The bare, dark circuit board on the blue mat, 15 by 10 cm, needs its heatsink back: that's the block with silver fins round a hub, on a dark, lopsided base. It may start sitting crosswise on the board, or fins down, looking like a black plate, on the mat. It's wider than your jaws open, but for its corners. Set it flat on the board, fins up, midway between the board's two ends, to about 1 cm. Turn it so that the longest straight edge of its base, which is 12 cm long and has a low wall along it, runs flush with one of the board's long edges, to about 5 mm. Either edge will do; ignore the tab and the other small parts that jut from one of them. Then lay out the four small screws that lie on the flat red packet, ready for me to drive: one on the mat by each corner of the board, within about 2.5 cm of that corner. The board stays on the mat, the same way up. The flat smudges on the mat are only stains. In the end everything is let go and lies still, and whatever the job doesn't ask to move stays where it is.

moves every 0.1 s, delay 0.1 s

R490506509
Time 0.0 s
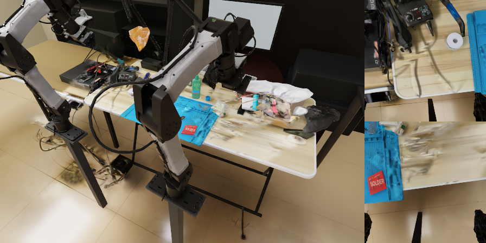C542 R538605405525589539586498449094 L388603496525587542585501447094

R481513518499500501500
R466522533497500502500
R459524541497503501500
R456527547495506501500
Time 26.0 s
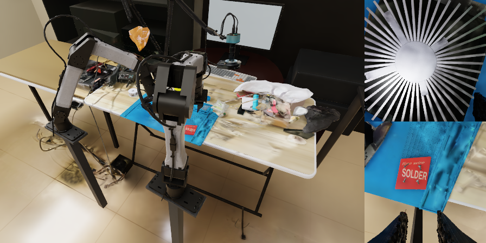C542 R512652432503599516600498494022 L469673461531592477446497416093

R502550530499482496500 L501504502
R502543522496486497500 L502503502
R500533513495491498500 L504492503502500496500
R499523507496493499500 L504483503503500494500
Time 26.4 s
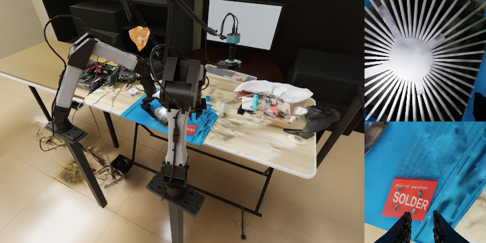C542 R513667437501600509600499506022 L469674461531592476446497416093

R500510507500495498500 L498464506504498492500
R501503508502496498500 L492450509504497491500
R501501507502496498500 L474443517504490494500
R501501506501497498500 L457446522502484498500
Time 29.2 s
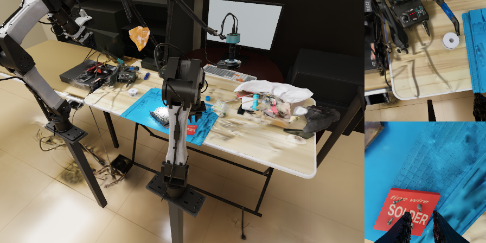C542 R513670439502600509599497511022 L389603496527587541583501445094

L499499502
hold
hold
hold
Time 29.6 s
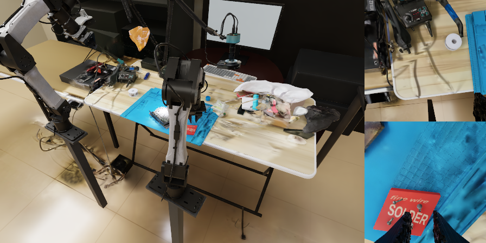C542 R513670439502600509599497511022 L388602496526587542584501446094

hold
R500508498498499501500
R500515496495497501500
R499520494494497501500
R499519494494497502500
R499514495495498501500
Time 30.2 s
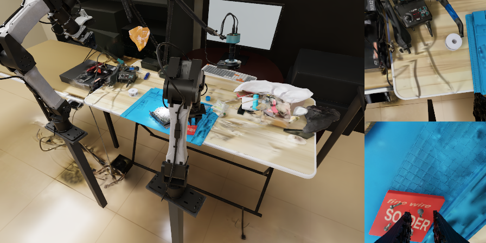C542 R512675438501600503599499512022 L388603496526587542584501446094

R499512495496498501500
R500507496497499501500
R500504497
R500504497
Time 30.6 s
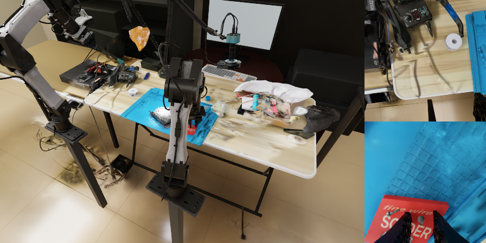C542 R512677437500600501599499513022 L388603496526587542584501446094

R500504497
R500504497
R500504497
R500504496
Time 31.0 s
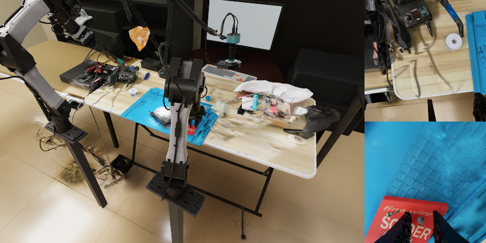C542 R512677437500600501599499513022 L388603496526587542584501446094

R500504496
R500503497
R499503497
R499503497
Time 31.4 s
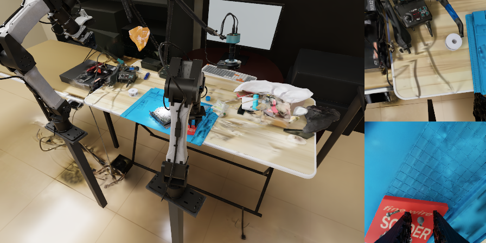C542 R512677437500600501599499514022 L388603496526587542584501446094

R499503497
R499503497
R499501497499500500478
R500499497499500500478
R500499496499500500494
R500499496
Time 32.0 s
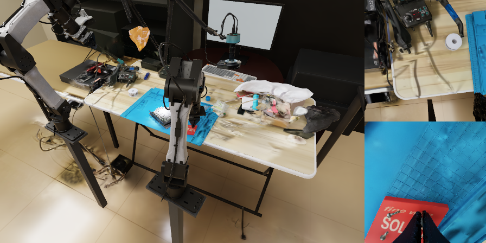C542 R512677438500600501599500514004 L388603496526587542584501446094

R500499496
R500499496
R500487496503501499497
R500474497507501498497
R496464503513489501497
R492455510519477503497
R488458520525464504497
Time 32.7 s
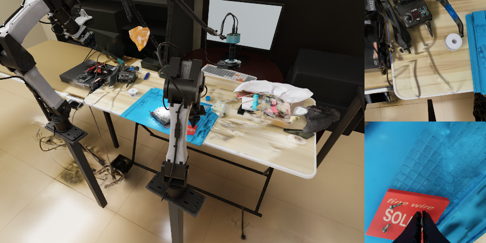C542 R512673437500600506597499522004 L388603496526587542584501446094

R484468524528456505497
R481478527529453504497
R479480532531452503497
R476483538524464503497
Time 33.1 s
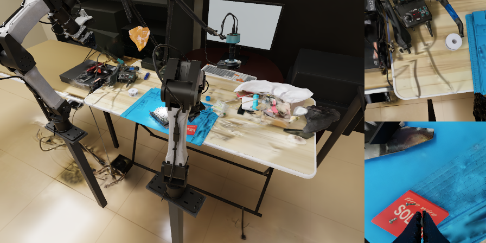C542 R507670442488597521580497560004 L388603496526587542584501446094

R474485541517476503497
R480492532510487503497
R484499523506492503497
R491496513505496503497
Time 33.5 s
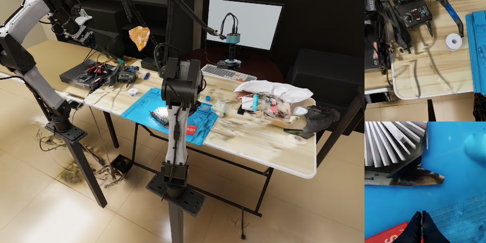C542 R503672449482595525567493574004 L388603496526587542584501446094

R494490511506498503497
R494487512507499503497
R494486512507499503497
R494486512506499503497
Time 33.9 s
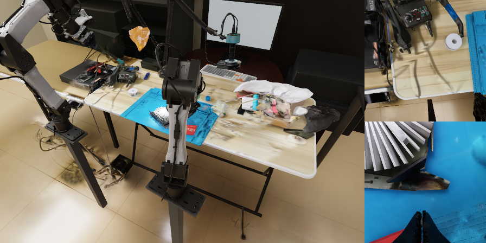C542 R502673449482595525567494574004 L388603496526587542584501446094

R494486511506499503497
R495487511506499502497
R496489508505500501497
R498491506504500501497
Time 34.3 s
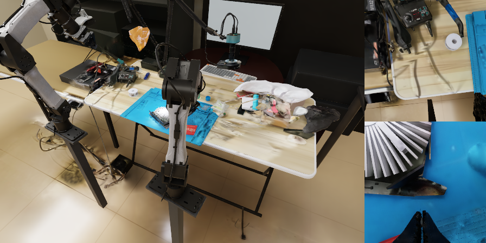C542 R501672450479594527566493575004 L388603496526587542584501446094

R499491504503500500497
R501492503
R501493502
R501494501
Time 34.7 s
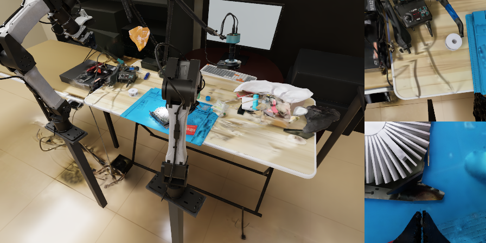C542 R501671451479593529566492575004 L388603496526587542584501446094

R501497500
hold
hold
hold
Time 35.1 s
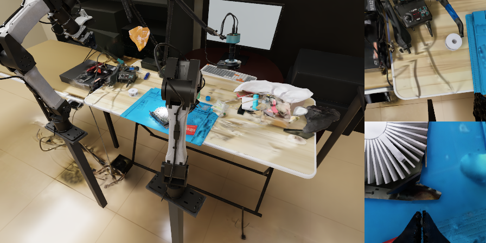C542 R501669452479593530566491575004 L388603496526587542584501446094

R500508498497501500497
R500516498495501501497
R500522496493501501497
R500528495492501501497
R499532493490501502497
R499532491490501502497
R499528492491501501497
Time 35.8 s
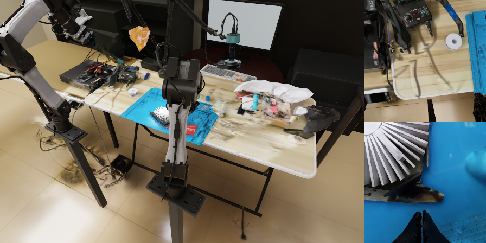C542 R501674451478594526566495575004 L388603496526587542584501446094

R499525493492501501497
R500522494493501501497
R500520494494501501497
R500518494494501501497
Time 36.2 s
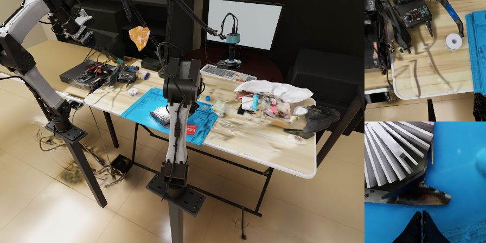C542 R501676451478595524566497575004 L388603496526587542584501446094

R500517494494501501497
R500517494494501501514
R500517494494501501509
R500515494495501501506
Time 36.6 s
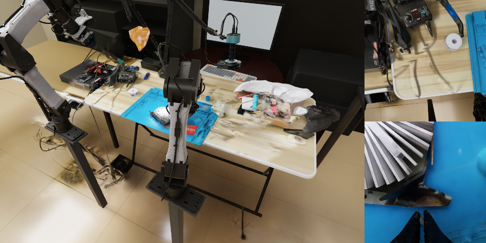C542 R501678451477595522566498575015 L388603496526587542584501446094

R500509495497501500500
R500509495497501500500
R500509495
R500509496
R501497497501500499500
R501485498504500499500
R501468498505500498500
R501450498506500498500
R505429493505506496514
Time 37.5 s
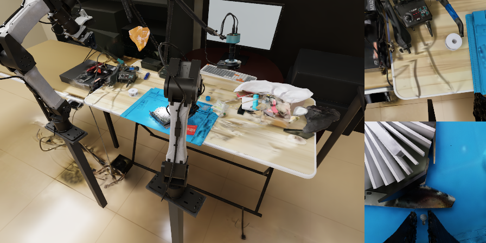C542 R501676451477595523566498575013 L388603496526587542584501446094

R509414488502511495514
R521424468497522492508
R531443446492532490500
R529488438489534490500
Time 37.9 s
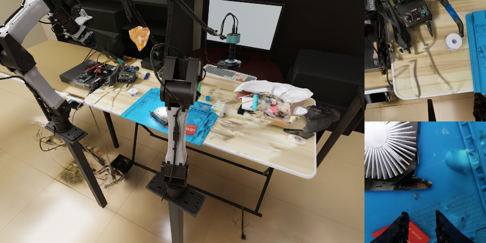C542 R504655448486595529576492564027 L388603496526587542584501446094

R527524442488534489500
R517544457486525491500
R514542478488517493500
R512526497494510494500
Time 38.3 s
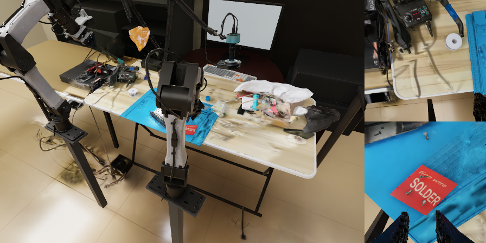C542 R509665432497599514591497542027 L388603496526587542584501446094

R508520500495505496500
R506509498497503496500
R504502497499501496500
R504497498500500496500
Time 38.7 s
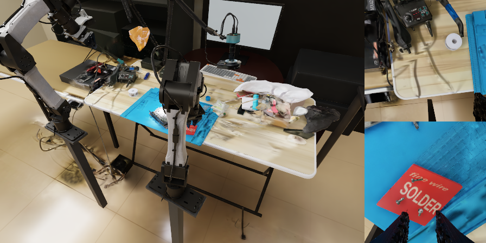C542 R510671433499600509592498538027 L388603496526587542584501446094

R504496497500500496500
R504496497500500497500
R504496497500500497500
R503496497
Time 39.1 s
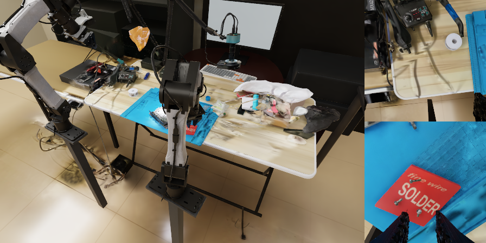C542 R510671433500600509592496538027 L388603496526587542584501446094

R502496497
R501497498
R500497499
R500496499
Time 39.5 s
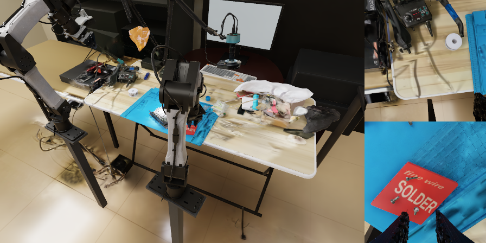C542 R511672432501600509592495538027 L388603496526587542584501446094

R500495500
R500496501
hold
hold
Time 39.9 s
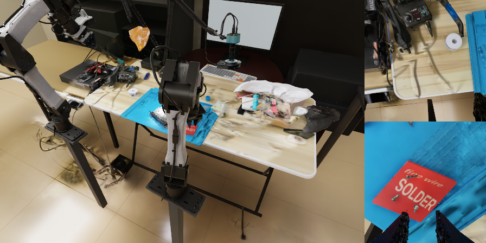C542 R511670432502599510592494538027 L388603496526587542584501446094

hold
R499503499499506501493
R499506498498513502493
R499508497497519502500
R499511496497522503500
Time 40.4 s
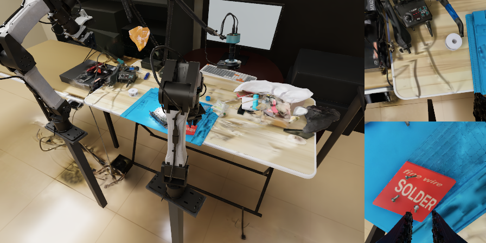C542 R511670432502599510595495531020 L388603496526587542584501446094

R499513496496521503500
R498515495495521503500
R498518494493516503500
R498523493492513503500
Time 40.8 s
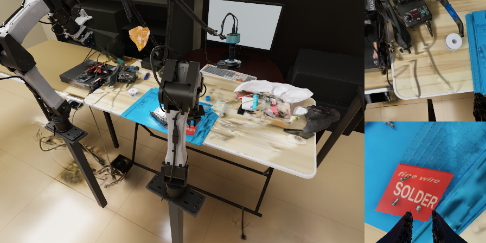C542 R511671431502600509599497513020 L388603496526587542584501446094

R498523493492508502500
R498522493492505502500
R498517495494503502500
R499514496495502501500
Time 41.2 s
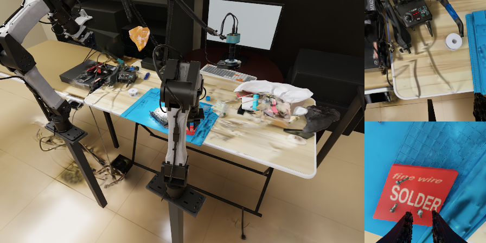C542 R510675430501600504600499507020 L388603496526587542584501446094

R499511497496502501500
R499511497496502501500
R499511497496501501500
R499511497496501501500
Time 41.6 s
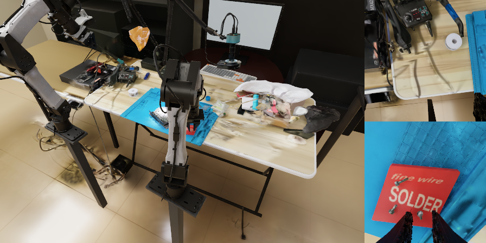C542 R510676430501600503600499507020 L388603496526587542584501446094

R499509498497501501500
R499504499
R499504499
R499504499
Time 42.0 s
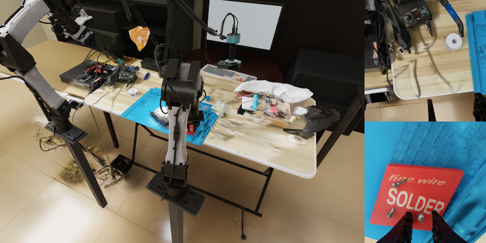C542 R510677430501600501600499506020 L388603496526587542584501446094

R499503499
R499503499
R499503499
R499503499
R499503499
R499503499
R499503499
R499501499499500500480
R499499499499500500480
R500500499499500500494
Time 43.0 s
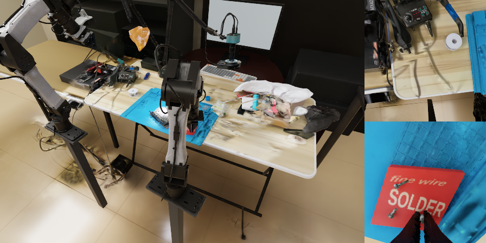C542 R510677430500600501600499506003 L388603496526587542584501446094

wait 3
R501487499503499499498
R501475499507499498498
R486464503513492498498
R471453507517484498498
R455458513521474498498
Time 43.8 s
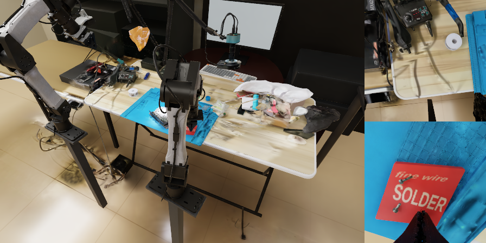C542 R507672430501600507600498510003 L388603496526587542584501446094

R447469517523467498498
R449484514518471499498
R453488517515478499498
R464492518510487500498
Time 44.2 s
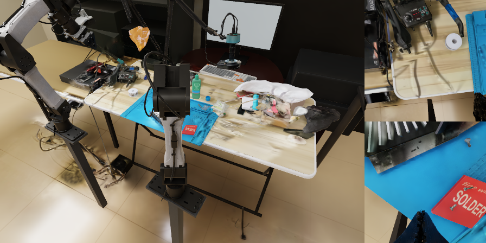C542 R490668432499598519593494537003 L388603496526587542584501446094

R472497515505493500498
R486502510501497500498
R493503509501500500498
R498495510504501501498
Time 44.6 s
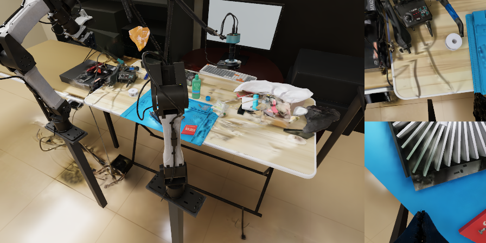C542 R483673432498599515590495544003 L388603496526587542584501446094

R499489512506500501498
R499487512506500501498
R499487512506500501498
R499487512506500501498
R498487512506500501498
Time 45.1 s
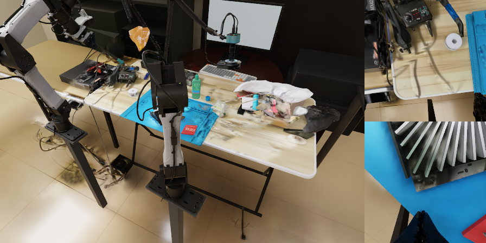C542 R483673432498599515590495543003 L388603496526587542584501446094

R499488511506500501498
R499491508505500501498
R499492505504500500498
R500493503503500500498
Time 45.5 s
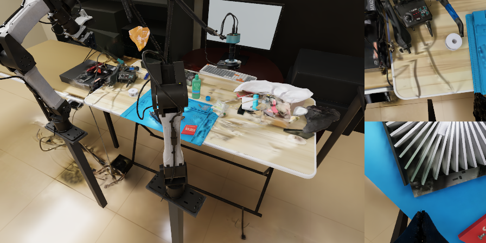C542 R483672434498598518590494543003 L388603496526587542584501446094

R500493503
R500495502
R500497501
hold
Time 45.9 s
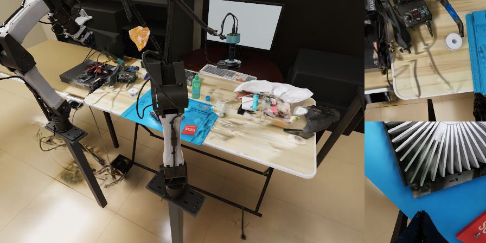C542 R483670435498598520590493543003 L388603496526587542584501446094

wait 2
R500508498497500500498
R500515497495500499498
R500521495492500499498
R500527494490500499498
R500529492490500499498
